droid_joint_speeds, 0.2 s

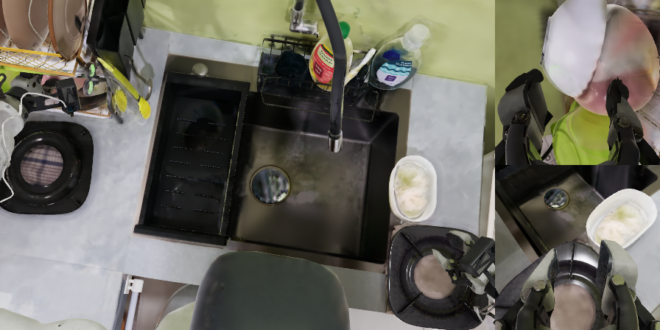R joints -1 32 -10 -116 -30 -52 -1, 289 -371 150, 53 69 -49, 79 -61 -1, 40. L joints 21 -10 -10 -80 89 -11 9, 561 519 133, 85 -14 -51, -52 -4 -85, 59. Camera 161 14 1166, 23 3 -97, 14 -99 0

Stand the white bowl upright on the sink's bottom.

[0.00, 0.00, 0.00, 0.00, 0.00, 0.00, 0.00, 0.67, -0.06, -0.14, -0.02, 0.10, 0.00, -0.12, -0.11, 0.50]
